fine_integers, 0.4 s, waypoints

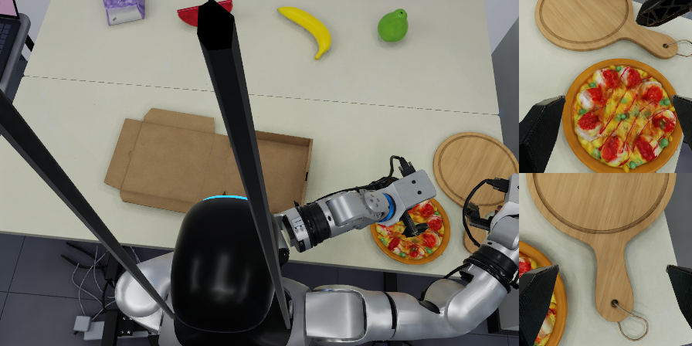R 233 -465 85, 53 -13 -84, -23 -97 0, 81. L 229 -305 116, 31 -71 -63, -91 -40 1, 81. Camera -83 -38 927, 40 3 -91, 7 -100 0
23284,-46488,8458,29297,-3505,8754,8073,22888,-30465,11643,20790,-13492,9790,8105

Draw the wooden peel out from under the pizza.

done
